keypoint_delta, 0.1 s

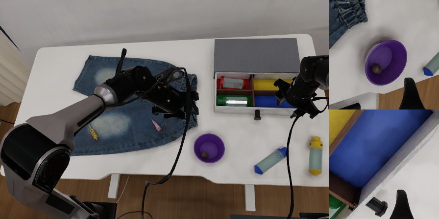R 286 751 329, -3 100 -3, 57 -1 -82, 47. L -23 658 293, 51 86 -3, 86 -51 4, 41. Camera 856, -13 90 42, 99 14 0

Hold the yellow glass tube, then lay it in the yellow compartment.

R524501475492501499513501505 L500500500504498500496502500
